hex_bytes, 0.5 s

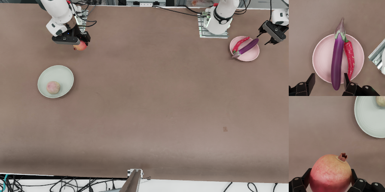R -365 834 594, -1 100 4, -100 -1 7, 78. L 701 865 645, -7 99 9, -63 -11 77, 60. Camera 1034, 0 95 32, 100 0 0

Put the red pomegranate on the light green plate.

9BFAD98A58057FF7F192580080080080080080051F
